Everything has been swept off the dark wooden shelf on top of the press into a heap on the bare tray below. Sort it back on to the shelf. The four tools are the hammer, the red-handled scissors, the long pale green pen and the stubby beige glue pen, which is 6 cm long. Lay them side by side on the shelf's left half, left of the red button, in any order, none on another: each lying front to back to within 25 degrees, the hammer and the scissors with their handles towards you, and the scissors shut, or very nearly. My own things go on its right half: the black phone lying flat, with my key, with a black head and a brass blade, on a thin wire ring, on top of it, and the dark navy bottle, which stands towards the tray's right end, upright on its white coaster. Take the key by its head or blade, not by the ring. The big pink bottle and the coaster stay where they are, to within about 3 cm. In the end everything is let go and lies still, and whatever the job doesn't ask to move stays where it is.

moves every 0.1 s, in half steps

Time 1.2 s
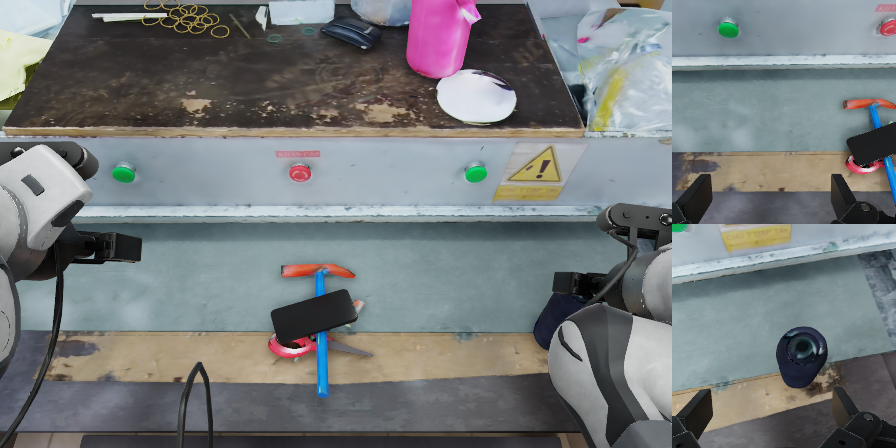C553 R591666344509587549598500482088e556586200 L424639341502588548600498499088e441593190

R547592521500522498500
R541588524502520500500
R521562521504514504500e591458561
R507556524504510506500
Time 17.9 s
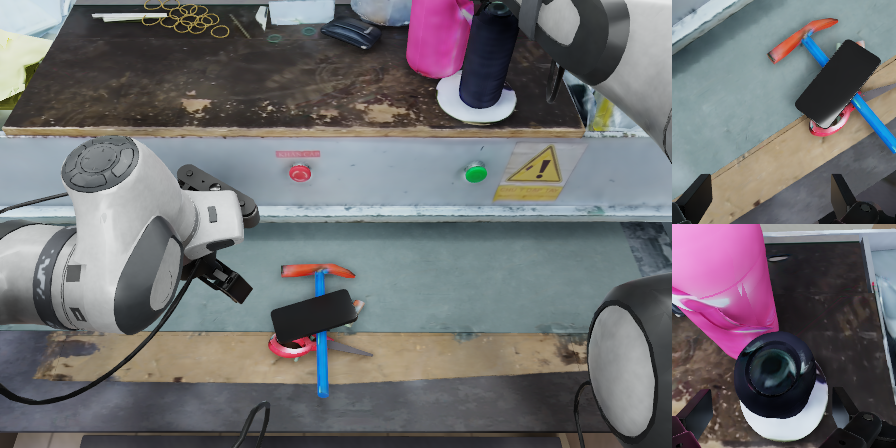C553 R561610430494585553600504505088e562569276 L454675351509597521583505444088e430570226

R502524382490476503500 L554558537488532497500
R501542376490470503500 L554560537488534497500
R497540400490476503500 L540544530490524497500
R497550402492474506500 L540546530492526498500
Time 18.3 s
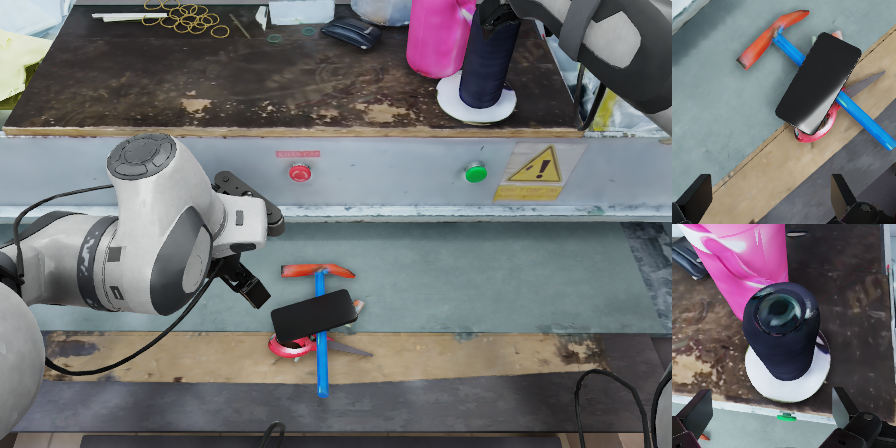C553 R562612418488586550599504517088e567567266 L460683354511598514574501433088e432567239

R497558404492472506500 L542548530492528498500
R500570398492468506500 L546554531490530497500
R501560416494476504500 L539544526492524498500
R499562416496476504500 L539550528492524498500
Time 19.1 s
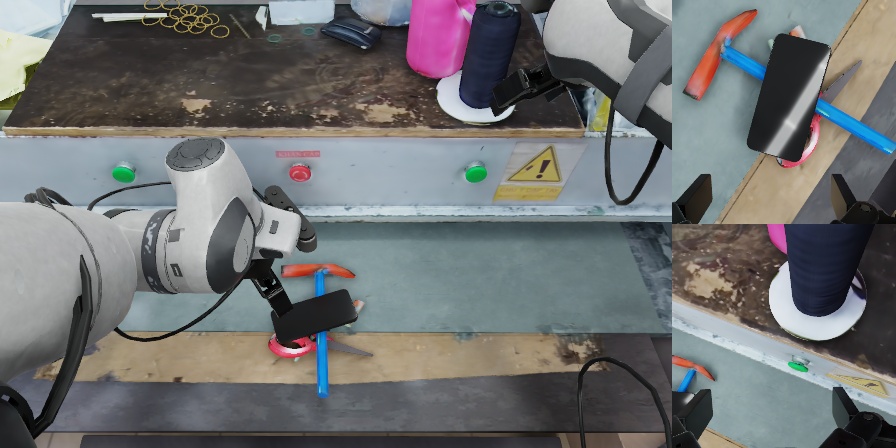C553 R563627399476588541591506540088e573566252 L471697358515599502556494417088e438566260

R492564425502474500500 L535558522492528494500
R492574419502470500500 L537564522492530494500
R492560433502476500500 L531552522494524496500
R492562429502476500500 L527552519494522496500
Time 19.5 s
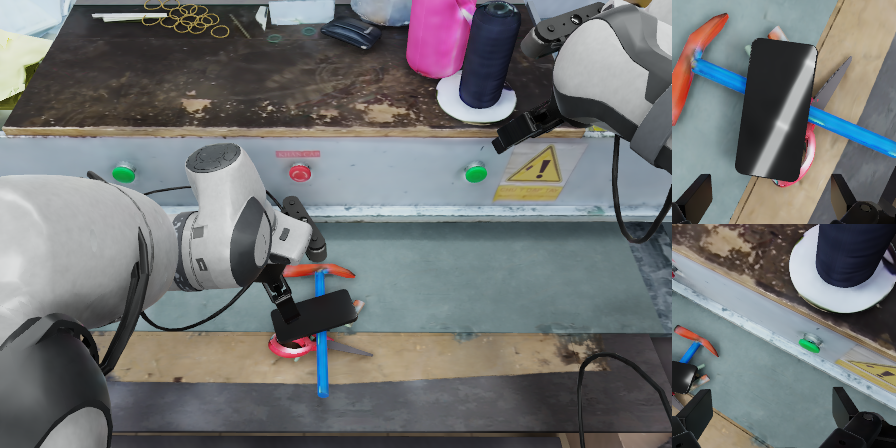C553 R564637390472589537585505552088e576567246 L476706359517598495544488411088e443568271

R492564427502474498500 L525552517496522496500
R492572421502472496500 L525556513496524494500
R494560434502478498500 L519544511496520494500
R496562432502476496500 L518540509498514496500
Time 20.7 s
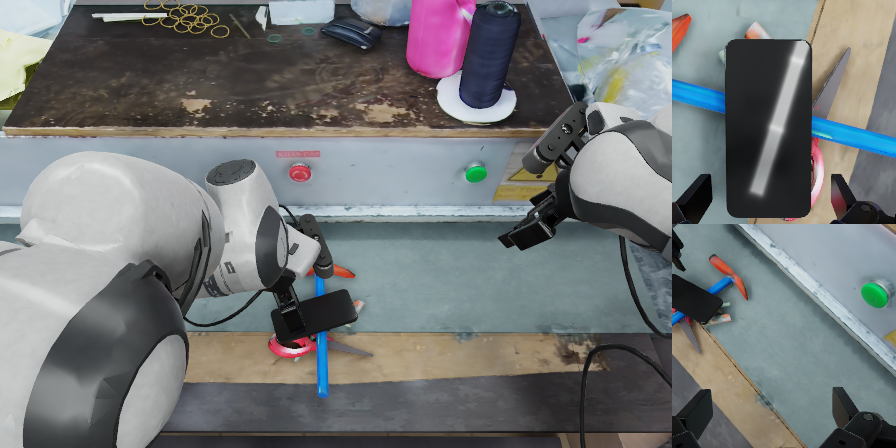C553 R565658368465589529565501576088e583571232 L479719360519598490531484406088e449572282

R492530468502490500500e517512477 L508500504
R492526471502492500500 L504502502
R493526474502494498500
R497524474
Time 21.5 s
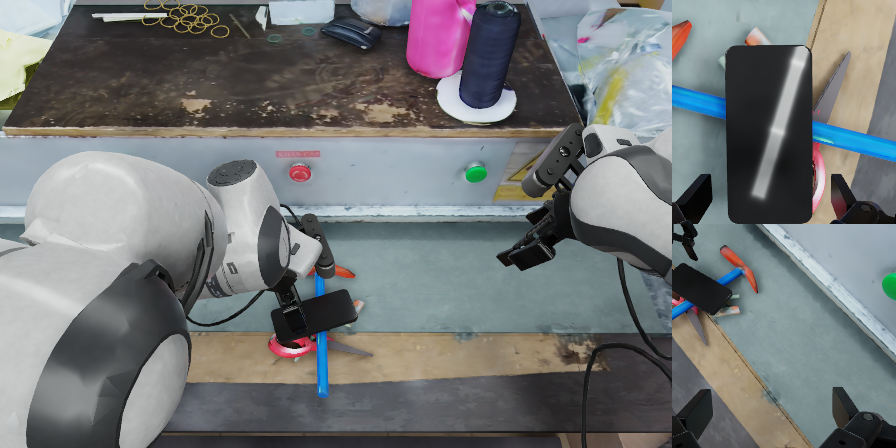C553 R564663363464589528562501578088e584572230 L480719360519598490530485406088e450572283

R499512484
R499512486
R499510488
R498506492
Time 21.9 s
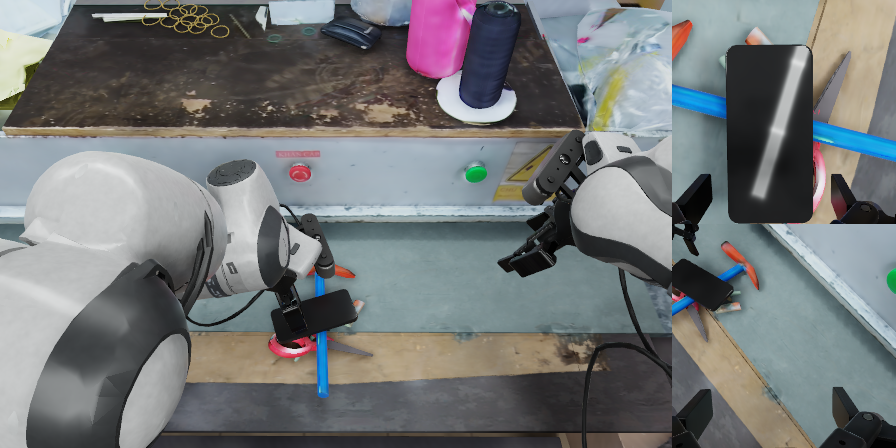C553 R564664362464589528561500579088e585573228 L480719360519598490530485406088e450572283

R496502496
R496498500
R496498504
R498500504
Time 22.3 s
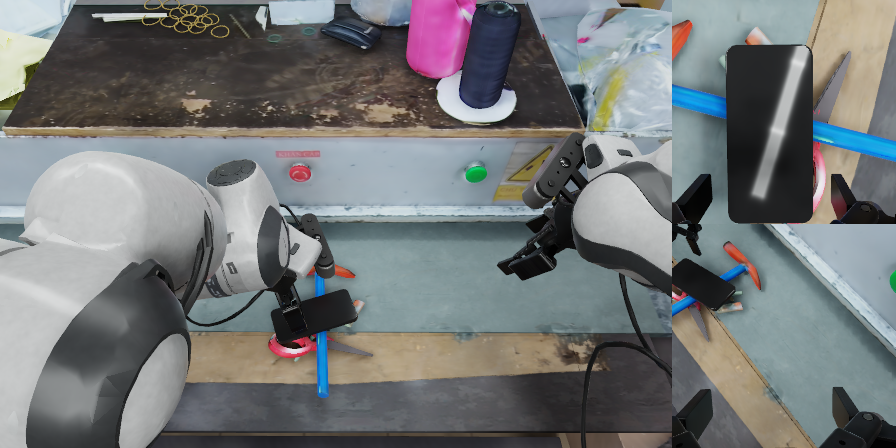C553 R564664361463589528561500579088e586573227 L480719360519598490530485406088e450572283

hold
hold
hold
hold
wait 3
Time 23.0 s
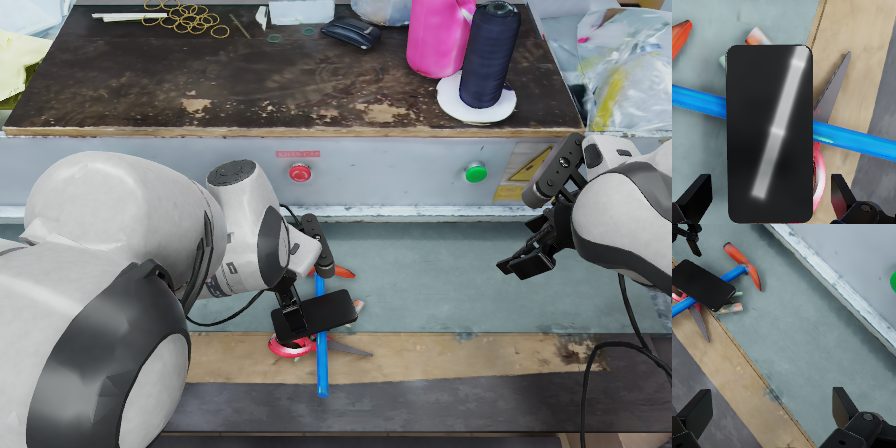C553 R564664361463589528561500579088e586573227 L480719360519598490530485406088e450572283

hold
hold
hold
hold
hold
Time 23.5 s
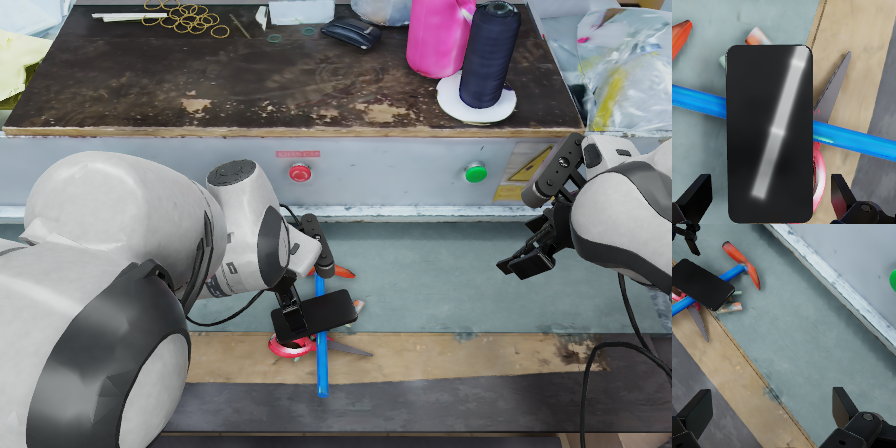C553 R564664361464589528561500579088e586573228 L480719360519598490530485406088e450572283

hold
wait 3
L504506502
L508514504500498498500
L510522507
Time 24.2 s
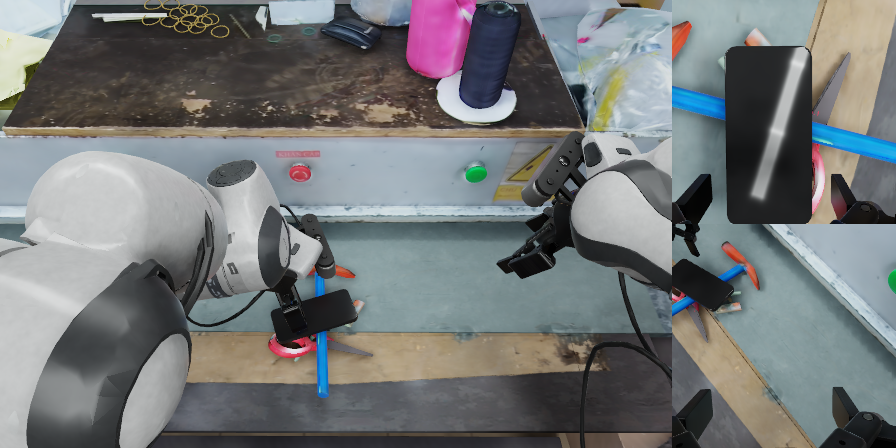C553 R564664362464589528561500579088e586573228 L481719360520598490531484406088e450573283

L510528507
L510530509
L508530508
L508528508
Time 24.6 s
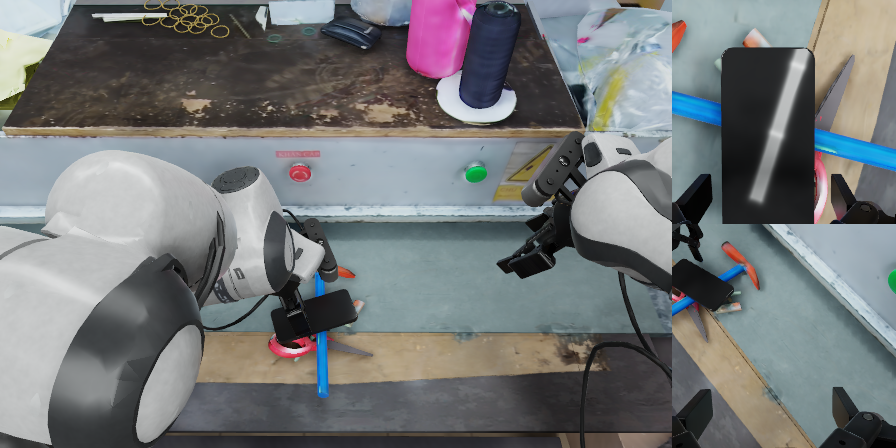C553 R564664362464589528561500579088e586573228 L482722360520597490531484406088e451574285

L506526506
L506524506
L504522506
L504518504
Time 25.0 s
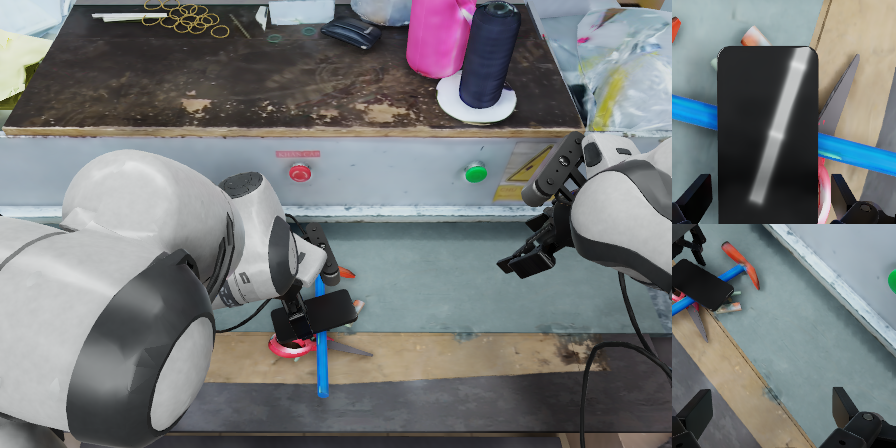C553 R564664362464589528561500579088e586573228 L482725360520597490531484406088e452575287

L502518502
L502514502
L502512504
L502510504
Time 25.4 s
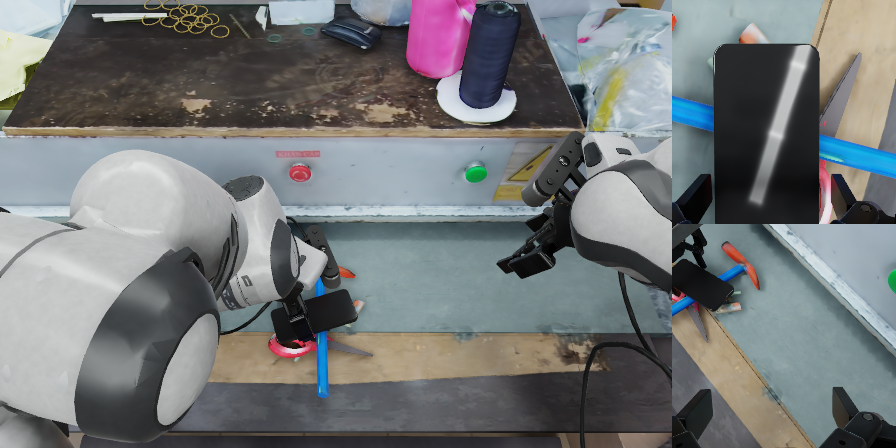C553 R564664362464589528561500579088e586573228 L483727360520597490531484406088e453576288

L502508504
L502506504
L500506504
L500504504
L500504504
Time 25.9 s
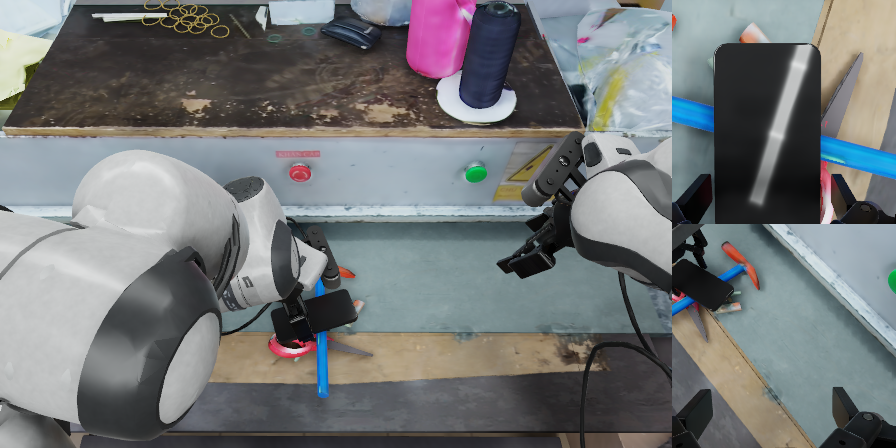C553 R564664362464589528561500579088e586573228 L483727360520597490531484406088e453576289

L500504504
hold
hold
hold
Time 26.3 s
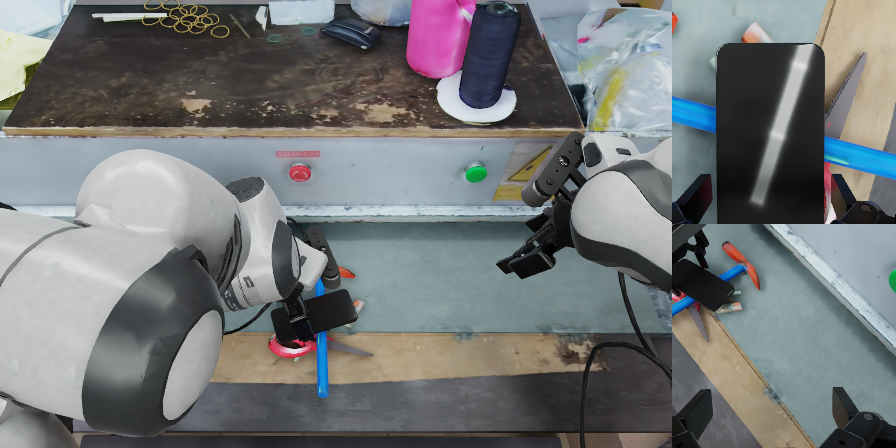C553 R564664362464589528561500579088e586573228 L483728361520597490531484406088e453576289

hold
hold
L500498498500500500460
L500498498500500500460
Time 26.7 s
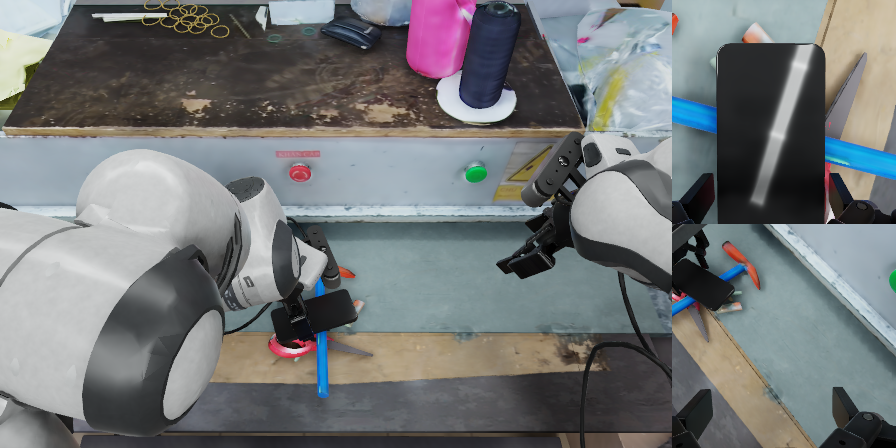C553 R564664361464589528561500579088e586573228 L483728361520597490531484406081e453576289

L500498498500500500460
L500498498500500500460
L500498498500500500460
L500498498500500500460
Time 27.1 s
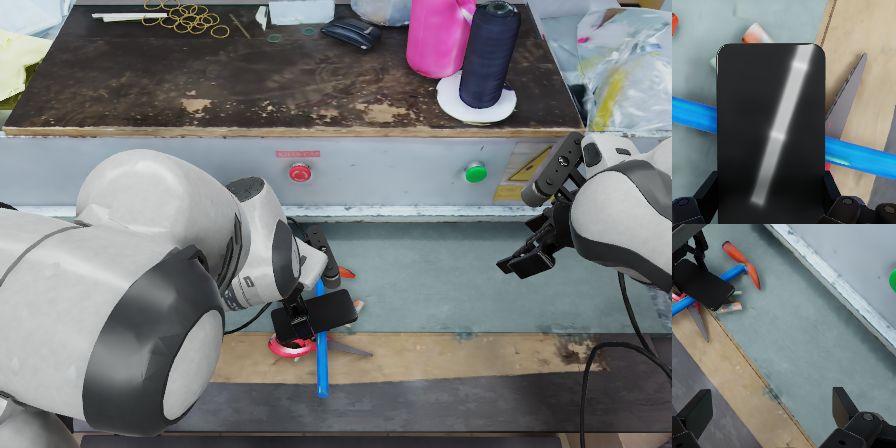C553 R564664361464589528561500579088e586573228 L483728361520597490531484406074e453576289

L500498498500500500460
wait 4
L500486498
L500474498
L500450498
L500426498
L500394498498496500490
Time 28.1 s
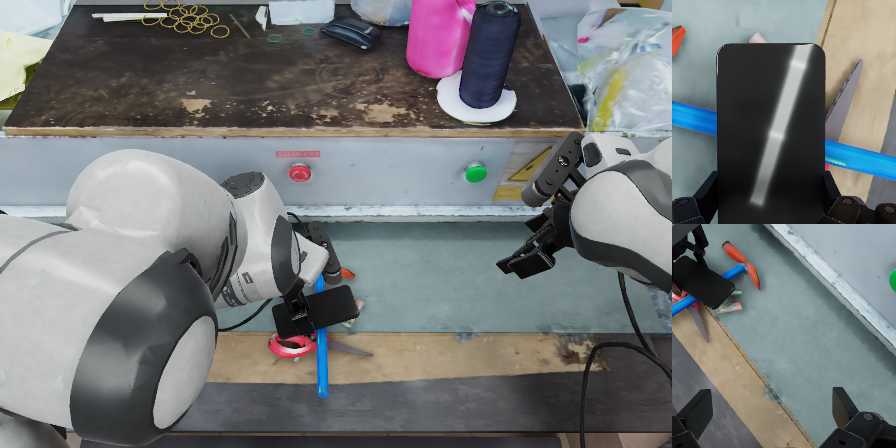C553 R564664361464589528561500579088e586573228 L484724362521597491530485406074e452575286

L498372500498492502490
L498350506498482504490
L499338510498474508490
L503332516497466510490
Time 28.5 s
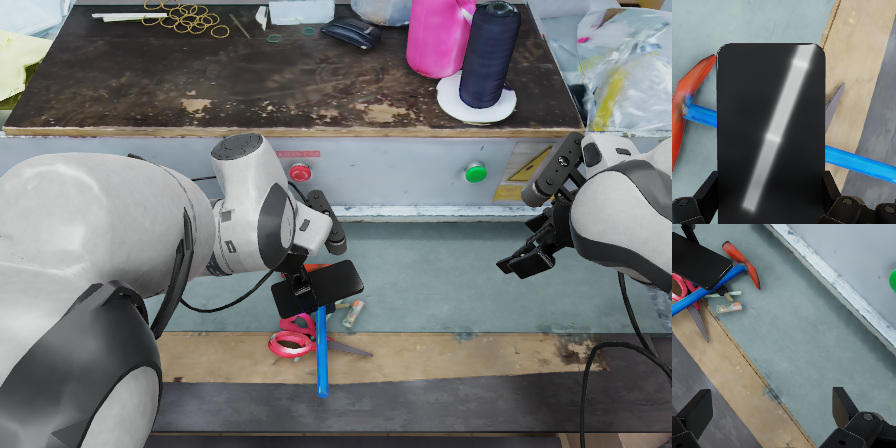C553 R564664361464589528561500579088e586573228 L485704364521598493537486408074e447570276

L505334520497462510490
L507336526497462512490
L508342530497460512490
L512344535499460512490
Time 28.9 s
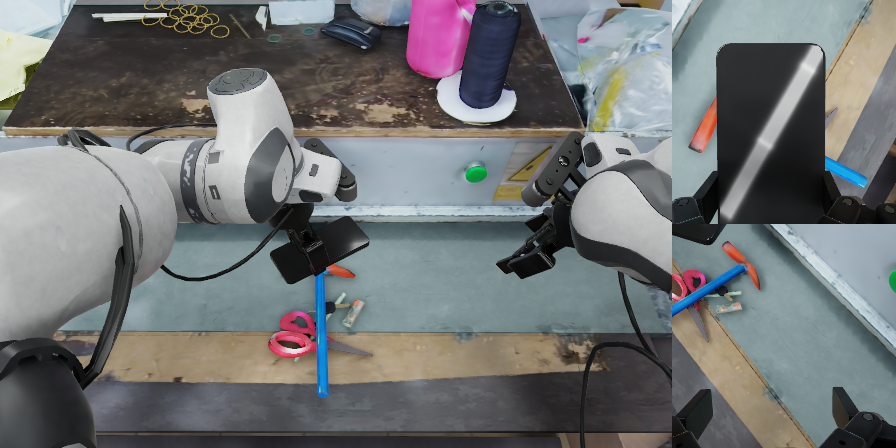C553 R564664361464589528561500579088e586573228 L487684368519598496551487415074e442567267

L514348539499460512490
L514350543499460512490
L513352549499458512490
L513354559499458514490
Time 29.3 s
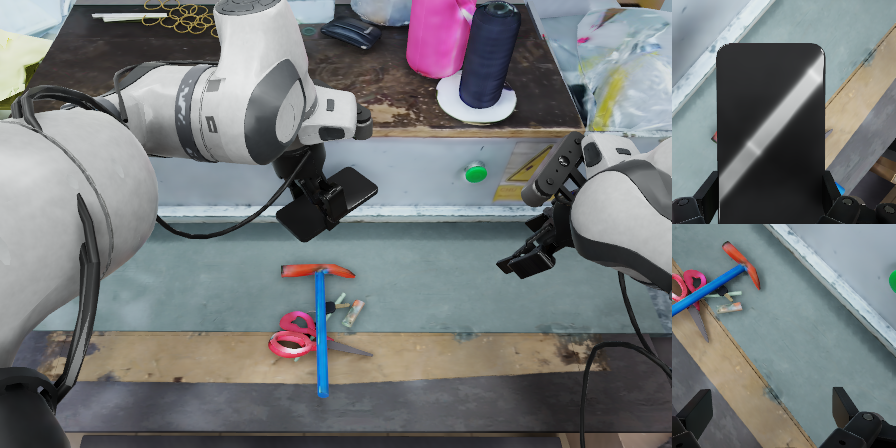C553 R564664361464589528561500579088e586573228 L491659375516599501568490427074e441566263

L512358567499458514490
L513368585499458512490
L516382603499458512490
L516414613499460512490
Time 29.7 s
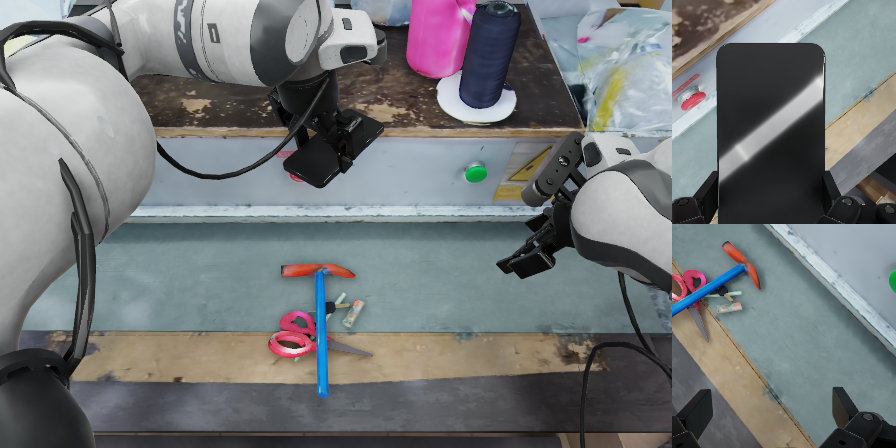C553 R564664361464589528561500579088e586573228 L495638384514599506580492441074e444567267

L514442617499464512490
L514460617499466512490
L505478590497474512490
L503488590497476510490
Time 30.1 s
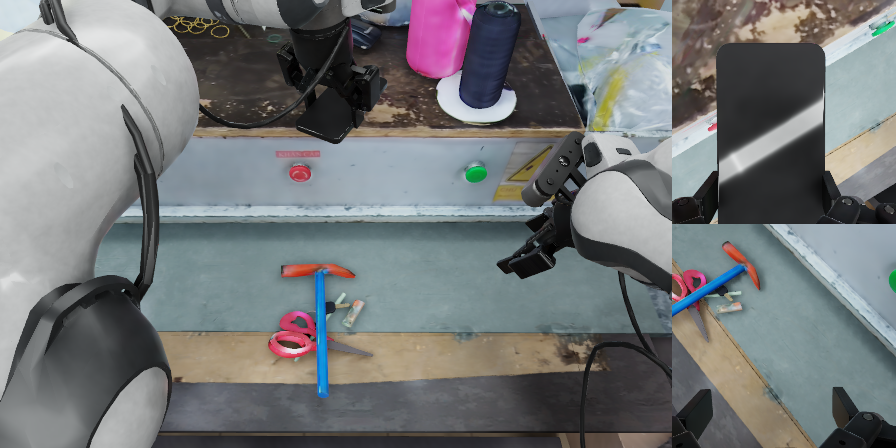C553 R564664361464589528561500579088e586573228 L498632398511599508587494451074e449571279

L503496596499474510490
L502498606501470510490
L499500586501476510490
L501510588501476510490
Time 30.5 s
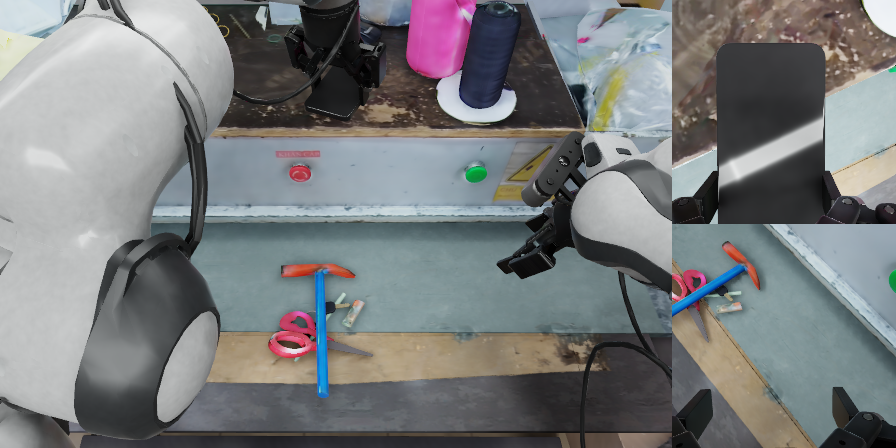C553 R564664361464589528561500579088e586573228 L500632409510599509591495460074e453577290

L501516592501474510490
L500520602501470510490
L497516584501476510490
L497528584503476510490
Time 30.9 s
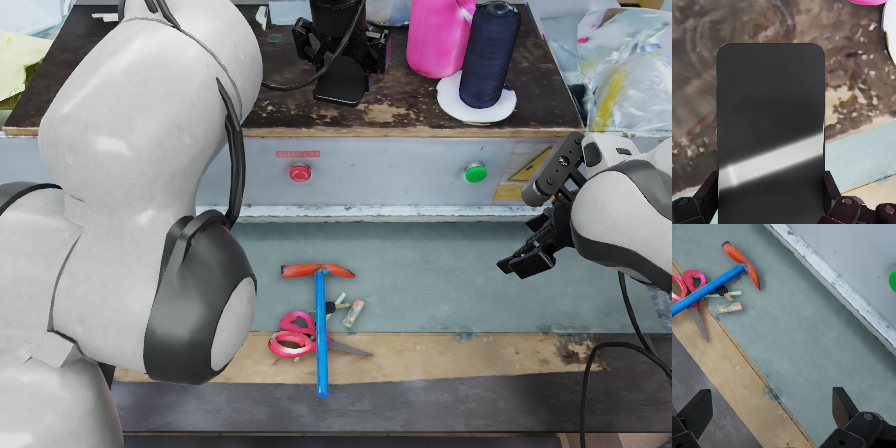C553 R564664361464589528561500579088e586573228 L501636420508599510595496469074e457585301

L499536584503474510490
L498540582503472510490
L496554572504476508490
L495560562504480508490
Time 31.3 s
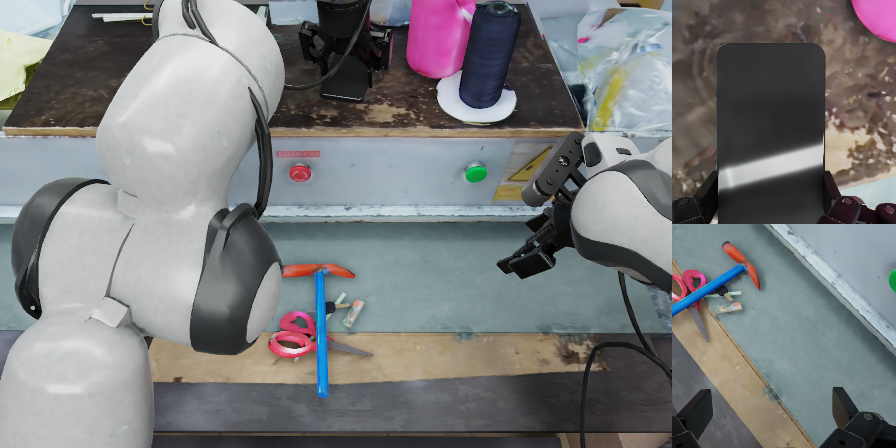C553 R564664361464589528561500579088e586573228 L502643430506599511597496477074e460593309

L494550546504484508490
L494542536506486508490
L495534526506490506490
L493526520506492506490
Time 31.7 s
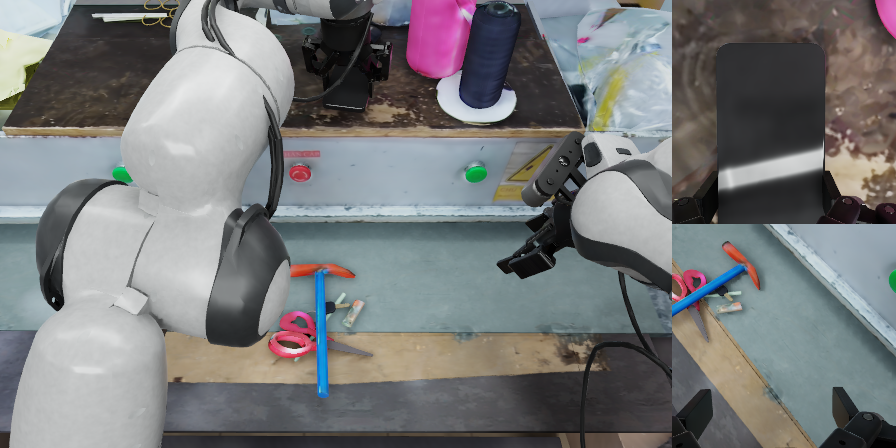C553 R564664361464589528561500579088e586573228 L503651433506599511598497480074e461598312

L489524513506492506490
L489524509506492506490
L490518505504492508490
L488516501504492508490
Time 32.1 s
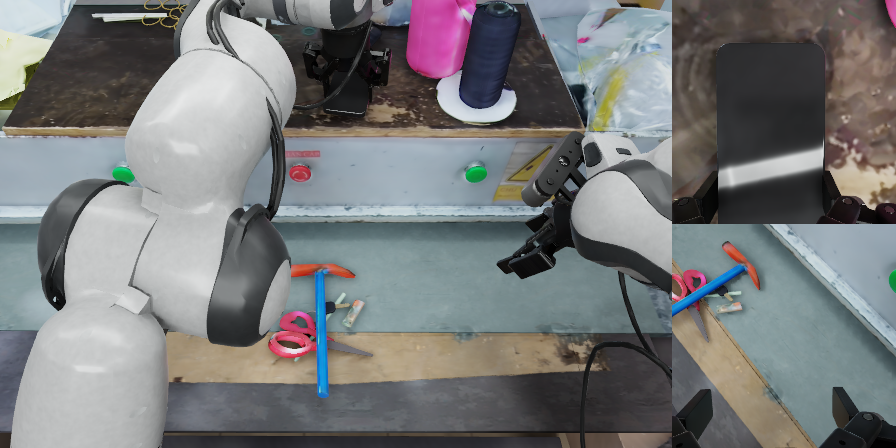C553 R564664361464589528561500579088e586573228 L503654434506599512598497481074e461598312

L490514501504494508490
L490514503504494508490
L490512501504494508490
L490510501504494508490
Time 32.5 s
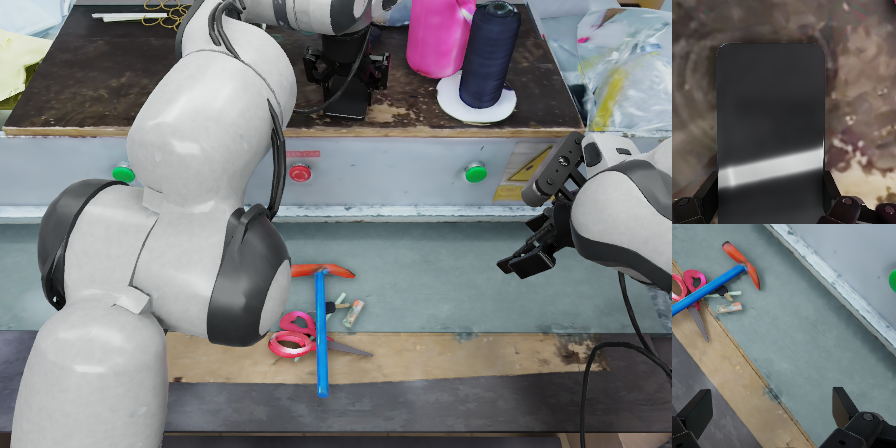C553 R564664361464589528561500579088e586573228 L503656434505599511598497481074e461598312

L490508501504494508490
L490506501504494508490
L490506501506494506490
L490506501504494506490
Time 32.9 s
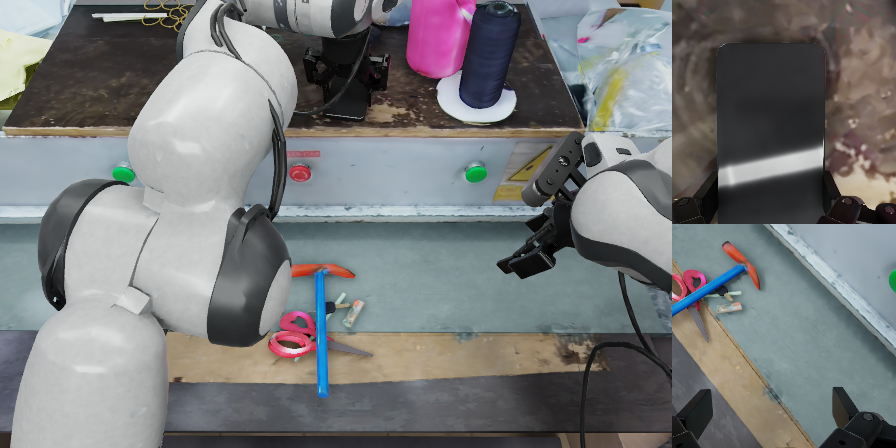C553 R564664361464589528561500579088e586573228 L503657435505599513598497481074e461598312

L492506498504494506490
L490506495502496506490
L490506495502496506490
L490506495500496506490
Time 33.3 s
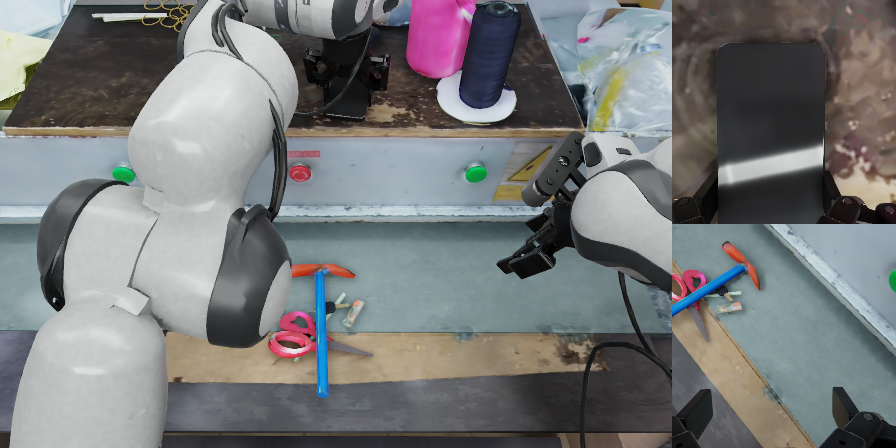C553 R564664361464589528561500579088e586573228 L503657435504599513598498482074e462597312

L490506495500496506490
L492504496500496504490
L492504496
L494504496
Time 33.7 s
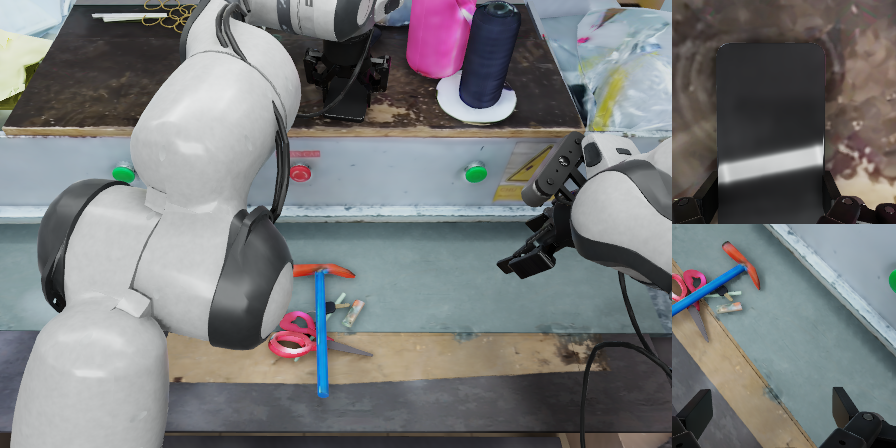C553 R564664361464589528561500579088e586573228 L502657435503599514599500483074e462597312

L494504496
L496504498
hold
hold
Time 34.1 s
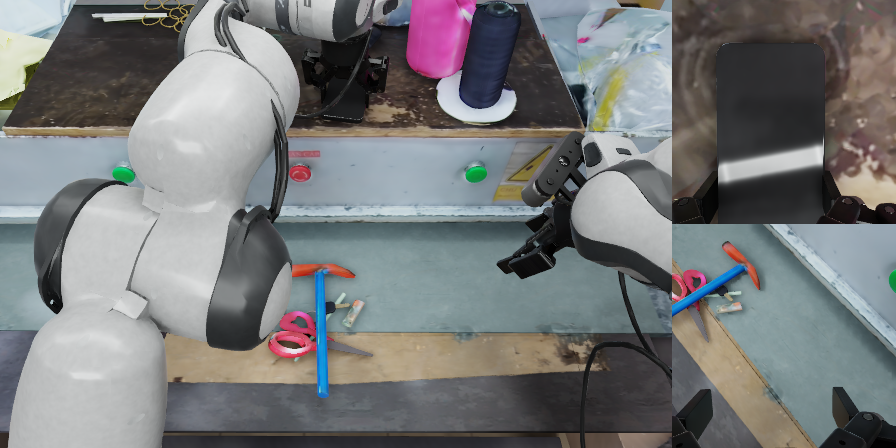C553 R564664361464589528561500579088e586573228 L501657435502599514599500484074e462596311

hold
hold
L502502500500500500515
L502502500500500500515
L502500500500500500515
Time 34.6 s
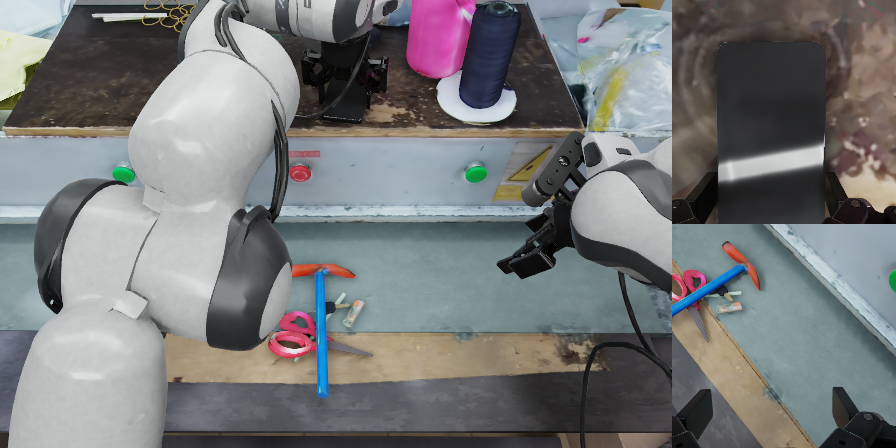C553 R564664361464589528561500579088e586573228 L501658434502599513599500484084e462596311

L502496502500500500508
L504474502
L504458500
L501432486
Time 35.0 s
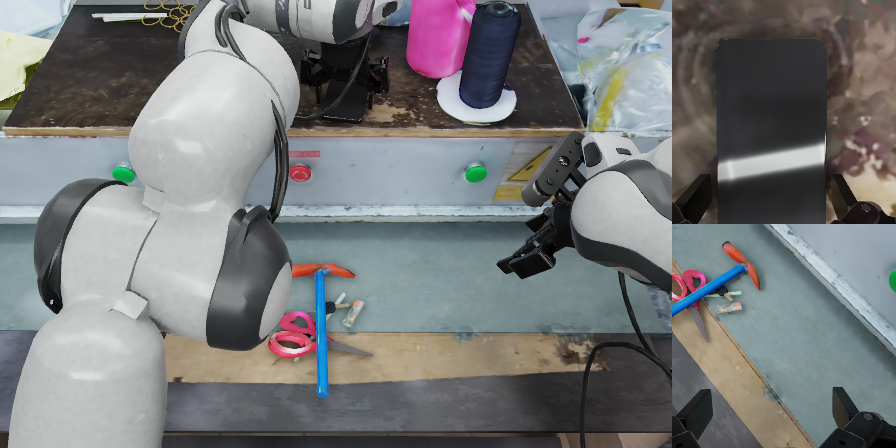C553 R564664361464589528561500579088e586573228 L501658434502599513599500484089e462596311

L500408472
L497408444
L494418422502498500500
L493438405
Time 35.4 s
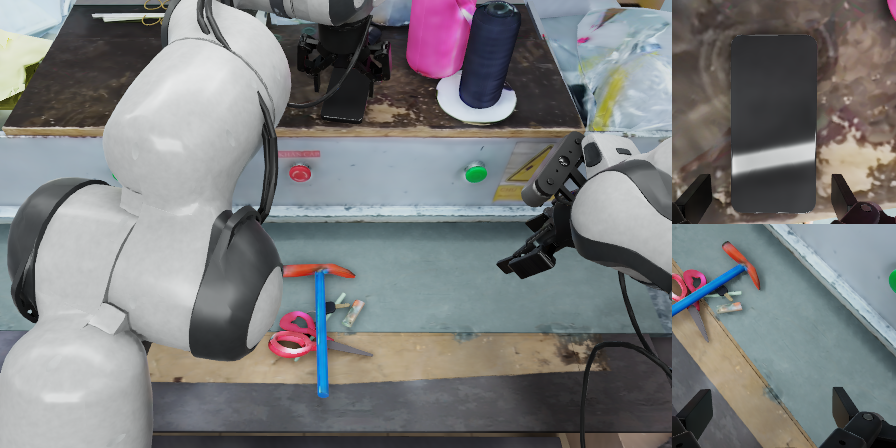C553 R564664361464589528561500579088e586573228 L501648428502599514599500485089e460590305

L492462393500496500500
L490480391502494500500
L488492389504494500500
L491494411
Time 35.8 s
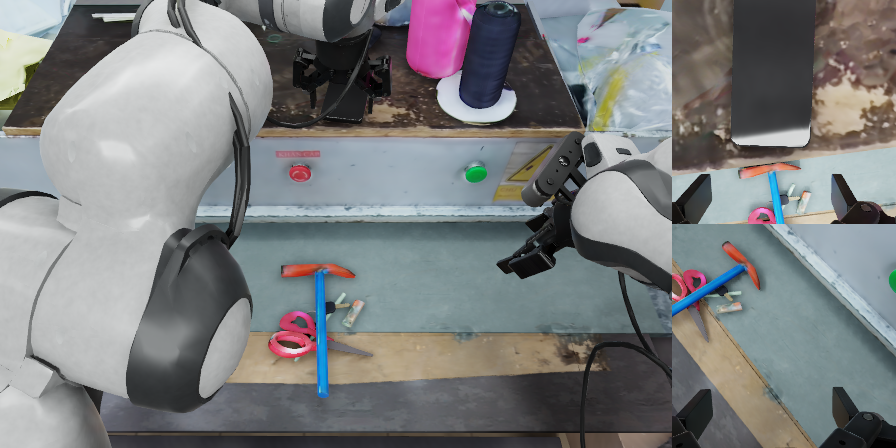C553 R564664361464589528561500579088e586573228 L499646414501599513599501487089e457579293

L491502413504496498492
L491510415506496498492
L489518409506496498494
L494510428506498498500
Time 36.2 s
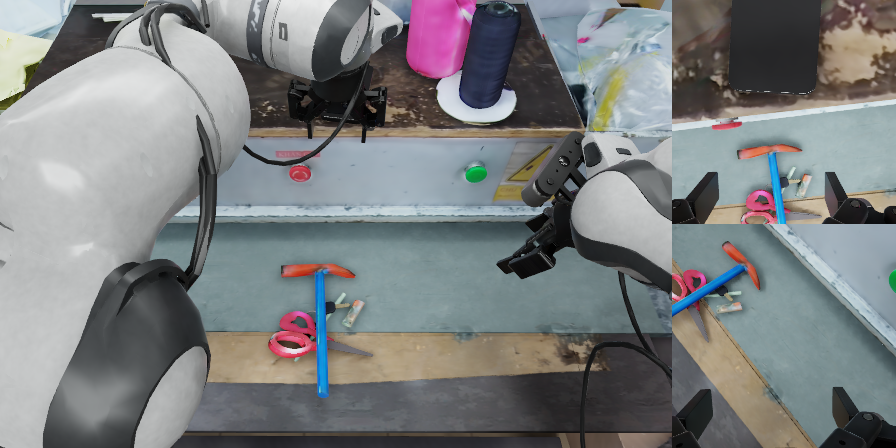C553 R564664361464589528561500579088e586573228 L498650402500599513599502490080e452573282

L494516430506496496492
L496522434506496496492
L494532430508496498495
L497520446506496498500
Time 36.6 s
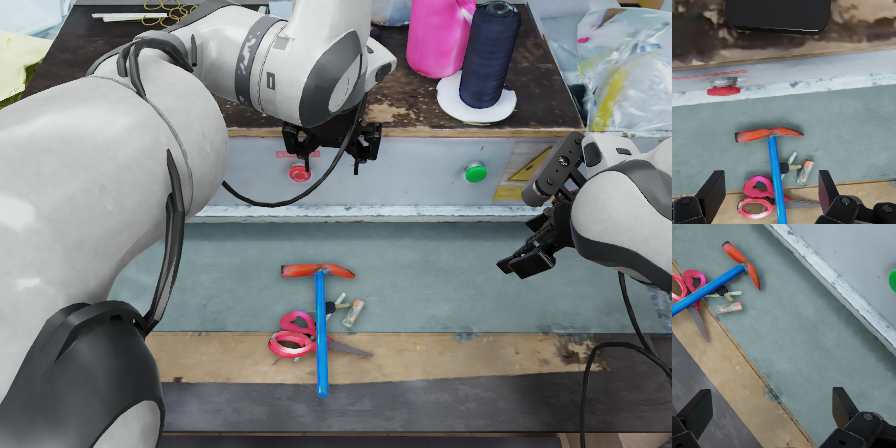C553 R564664361464589528561500579088e586573228 L496656393500599513600501492072e449570275

L499524448508496498493
L499528450508496496492
L499538448508496496493
L500526460508496496500
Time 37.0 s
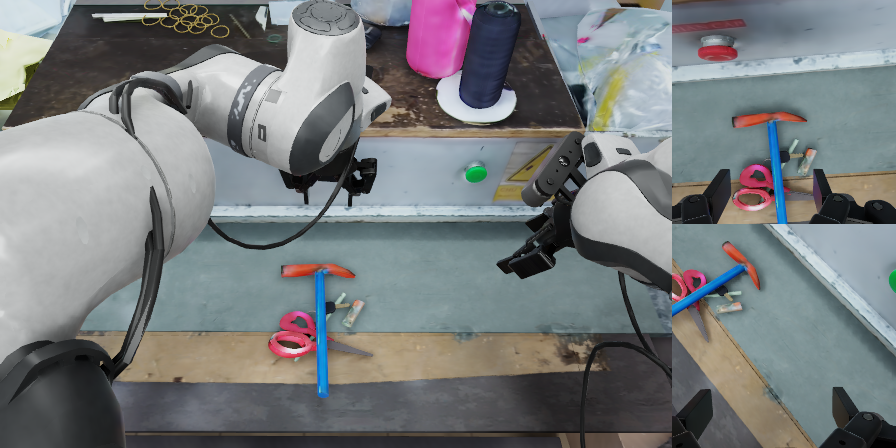C553 R564664361464589528561500579088e586573228 L494666383499599514600501494065e446568269

L500530464508496498493
L502534466508496498493
L502544464508496498495
L503530474508496496500
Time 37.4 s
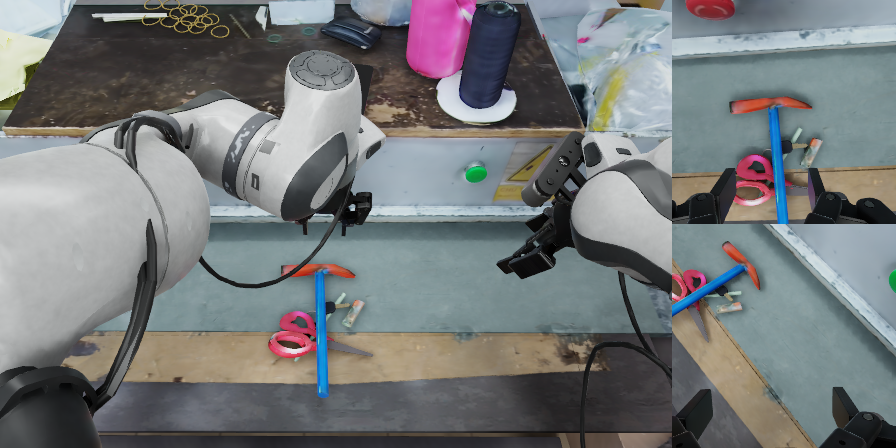C553 R564664361464589528561500579088e586573228 L493676376499599514600502496058e444567265

L503532476508496496492
L503536478508496496492
L501544474508494498494
L505530484508496498500
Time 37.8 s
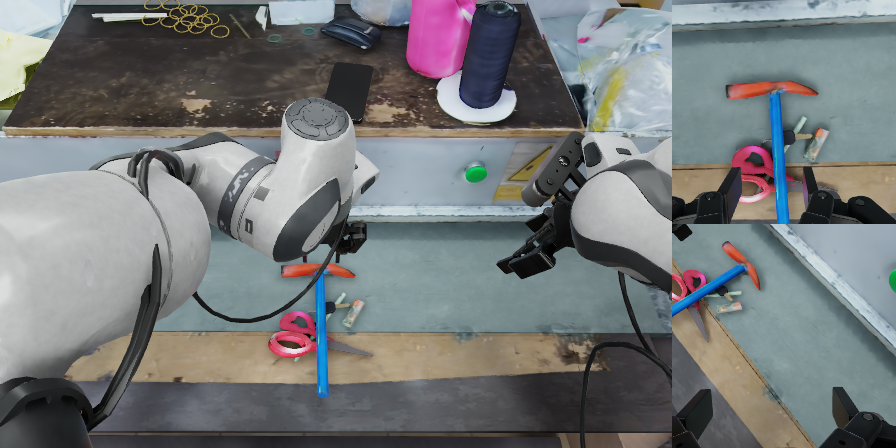C553 R564664361464589528561500579088e586573228 L491686369498599515600502498050e444567264

L507534486508496498495
L507540490508496496495
L505552488508494496500
L506538496506494496500
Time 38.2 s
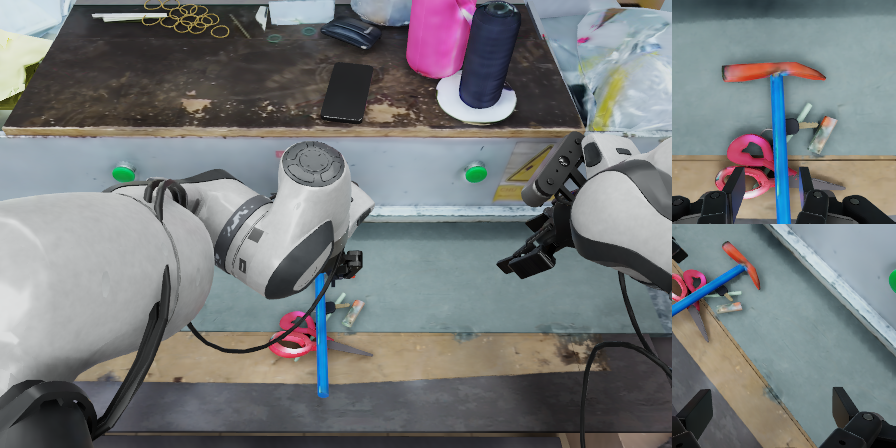C553 R564664361464589528561500579088e586573228 L490696363499599516600501500045e444567265

L508546504506494498500
L509554511508494498500
L509564515508494498500
L511550519506496498500
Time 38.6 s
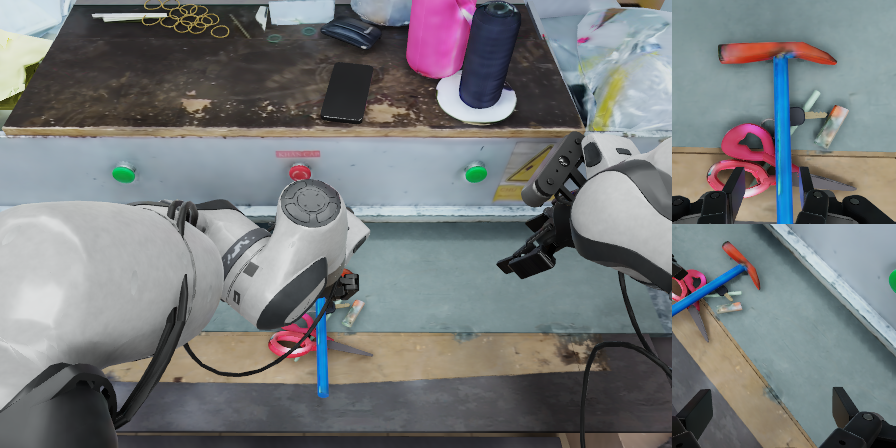C553 R564664361464589528561500579088e586573228 L489706359498598518600501503045e446567268

L513546527504496498500
L514538537506496498500
L514534541506496498500
L514532541506496498500
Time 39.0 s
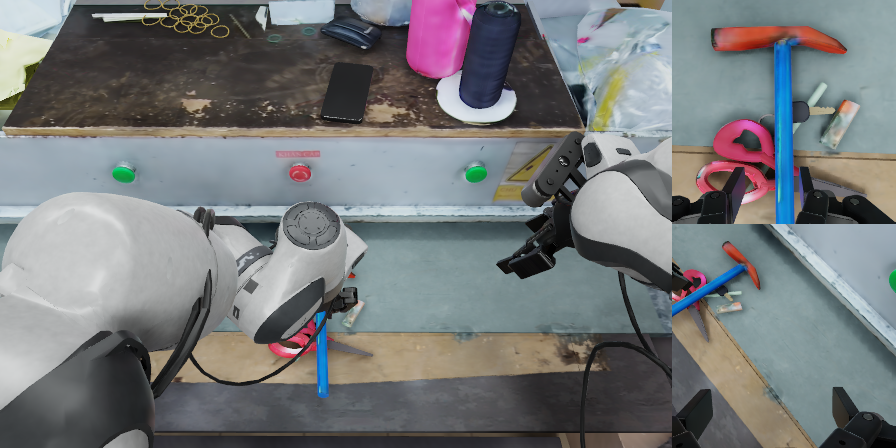C553 R564664361464589528561500579088e586573228 L488713358498598518600501504045e449569273

L514524539506496498500
L514516541506498498500
L514512543
L511508547
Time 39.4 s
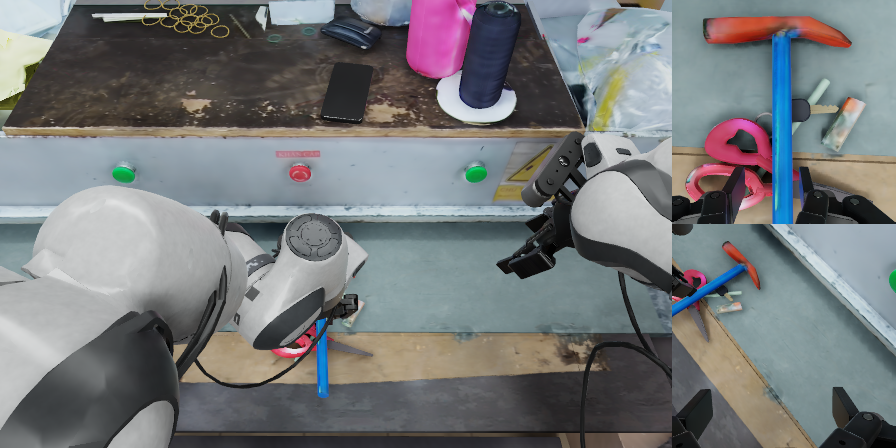C553 R564664361464589528561500579088e586573228 L489718358498598518600501505045e451570277

L511508547
L509508549
L511508551
L511502551
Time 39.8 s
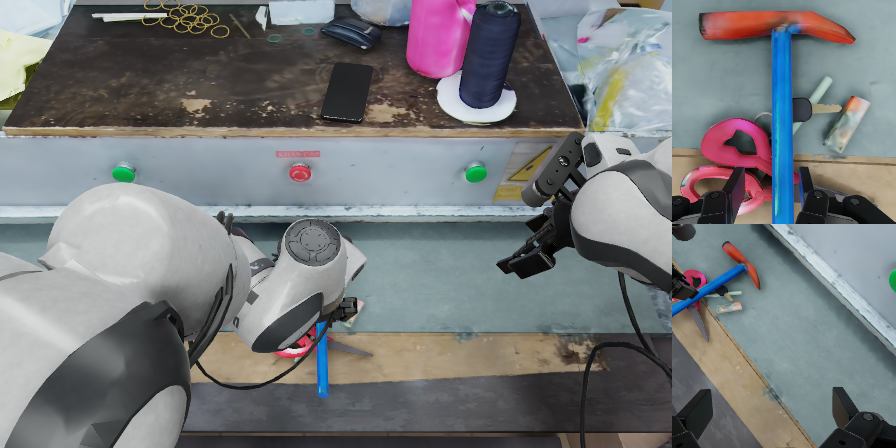C553 R564664361464589528561500579088e586573228 L489720358498598518600501505045e452571278

L511496551
L513492551
L513490551506498498500
L511490549506498498500
